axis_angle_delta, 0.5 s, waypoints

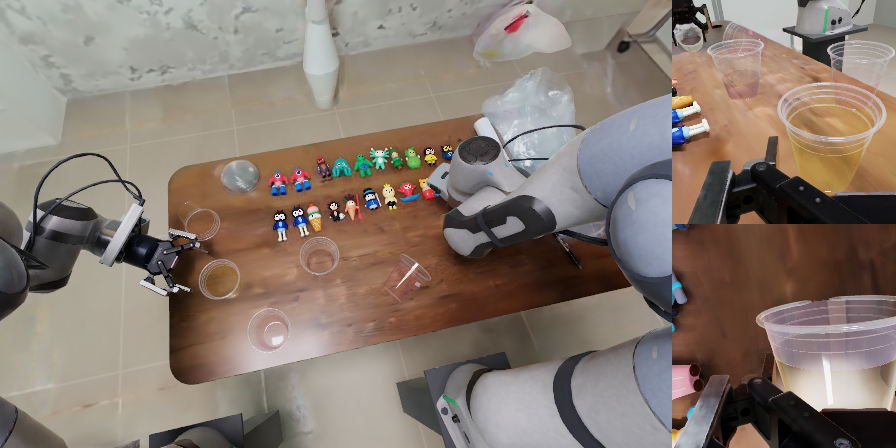R 399 -404 20, -4 -22 -98, -98 17 1, 81. L 386 250 84, -48 -84 -25, -87 50 -2, 88. Camera 119 -12 852, 39 -8 -92, -21 -98 0

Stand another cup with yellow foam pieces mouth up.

right position: -1.4 -3.1 1.6; rotation: 0.64 -0.58 -0.50 1.3; gripper: 8.2
left position: 3.3 1.2 3.2; rotation: 0.86 -0.51 -0.01 26.3; gripper: 8.8
